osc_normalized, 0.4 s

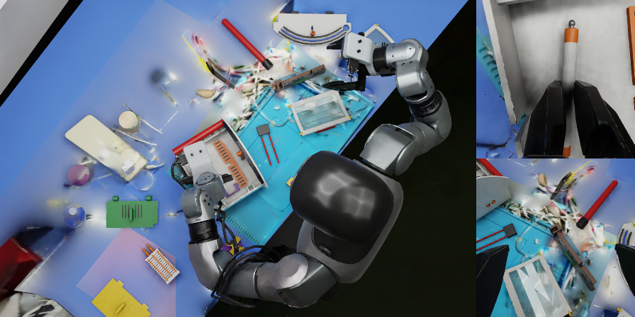R 175 -275 196, 72 35 -60, 41 -91 -4, 82. L 294 48 27, 30 -23 -92, -58 -81 1, 9. Camera 130 154 1206, 10 -15 -98, -84 -55 0

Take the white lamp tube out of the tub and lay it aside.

[0.000, 0.000, 0.000, 0.000, 0.000, 0.000, -1.00, -0.020, 0.024, 0.144, 0.004, -0.003, 0.002, 1.00]
